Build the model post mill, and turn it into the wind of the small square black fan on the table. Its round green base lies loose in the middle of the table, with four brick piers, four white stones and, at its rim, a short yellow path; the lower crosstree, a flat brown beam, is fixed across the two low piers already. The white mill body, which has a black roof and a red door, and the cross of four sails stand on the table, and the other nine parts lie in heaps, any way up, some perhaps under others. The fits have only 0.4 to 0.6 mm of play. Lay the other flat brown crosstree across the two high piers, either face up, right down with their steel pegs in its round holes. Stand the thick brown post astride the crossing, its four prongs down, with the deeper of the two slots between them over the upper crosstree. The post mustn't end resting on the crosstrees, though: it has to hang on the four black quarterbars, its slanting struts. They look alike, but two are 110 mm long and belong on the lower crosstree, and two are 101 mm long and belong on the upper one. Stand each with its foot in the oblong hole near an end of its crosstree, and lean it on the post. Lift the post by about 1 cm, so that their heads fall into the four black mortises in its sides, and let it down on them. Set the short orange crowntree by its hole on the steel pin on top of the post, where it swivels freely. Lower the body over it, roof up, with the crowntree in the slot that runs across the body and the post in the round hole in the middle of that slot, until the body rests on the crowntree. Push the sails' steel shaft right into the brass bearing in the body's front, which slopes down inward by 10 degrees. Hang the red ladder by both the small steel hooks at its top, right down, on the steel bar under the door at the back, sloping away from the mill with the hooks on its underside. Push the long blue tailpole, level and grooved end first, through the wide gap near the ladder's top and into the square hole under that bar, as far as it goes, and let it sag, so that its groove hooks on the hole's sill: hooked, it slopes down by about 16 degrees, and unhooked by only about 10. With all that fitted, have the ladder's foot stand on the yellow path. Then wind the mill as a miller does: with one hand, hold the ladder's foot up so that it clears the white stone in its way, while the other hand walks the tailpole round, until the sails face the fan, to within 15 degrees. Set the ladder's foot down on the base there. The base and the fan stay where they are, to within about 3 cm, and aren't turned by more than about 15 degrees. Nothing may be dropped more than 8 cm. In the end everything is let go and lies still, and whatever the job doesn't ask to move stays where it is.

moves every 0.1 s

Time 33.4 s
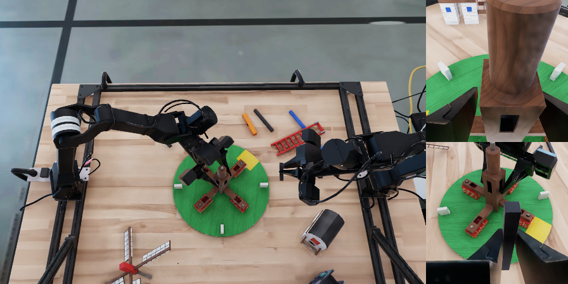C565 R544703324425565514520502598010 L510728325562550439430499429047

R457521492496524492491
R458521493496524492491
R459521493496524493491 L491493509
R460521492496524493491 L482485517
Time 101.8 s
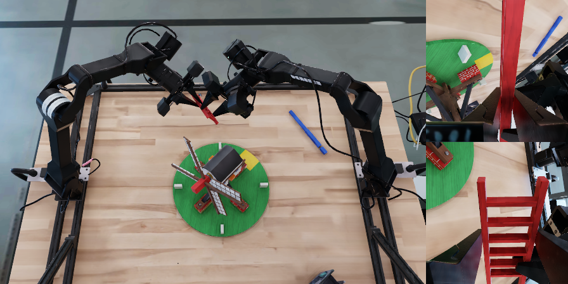C565 R497713374427559466434426514043 L494715381573559467565451558009

L500500500500500500493
L500500500500500500493
L500500500500500500493
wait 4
R500500500500500499515
R500500499500500500515
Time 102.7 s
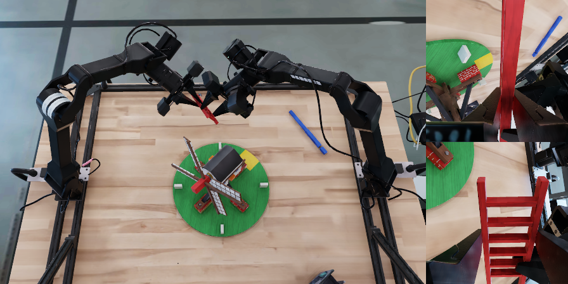C565 R497713374427559466434426514049 L494715382574559467565451557008

R500500500500500500514
hold
hold
hold
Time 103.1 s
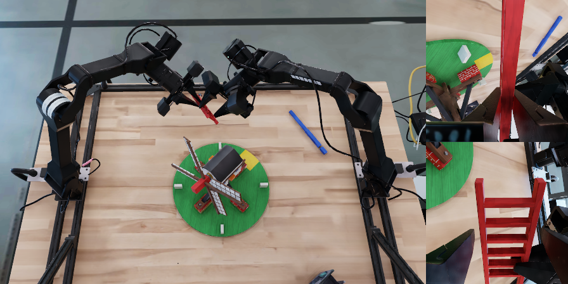C565 R497713374427559466434426513057 L494715381574559467565451557008

hold
R503499501
R506496503
R512492506
R515488507
